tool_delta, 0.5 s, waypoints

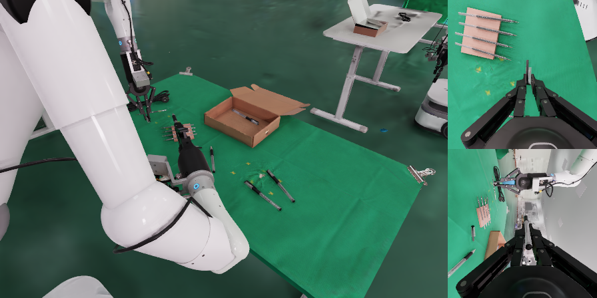R -135 491 705, -32 0 95, 0 -100 0, 8. L -299 613 949, 15 94 -30, -89 0 -46, 10. Camera 663, 0 63 77, 100 0 0

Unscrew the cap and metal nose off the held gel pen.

R499500500500500500492 L482508531501500497514
